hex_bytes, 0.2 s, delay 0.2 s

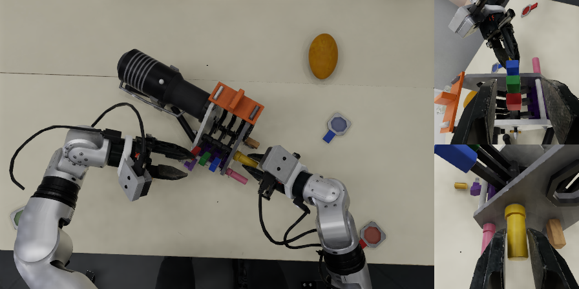R 63 732 152, -75 48 45, 50 -1 86, 16. L -57 665 133, 93 35 -12, -35 74 -58, 38. Camera 840, 0 97 25, 100 0 0

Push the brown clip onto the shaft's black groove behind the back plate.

80E7FE8038018097ED8AC80080080080080080087A
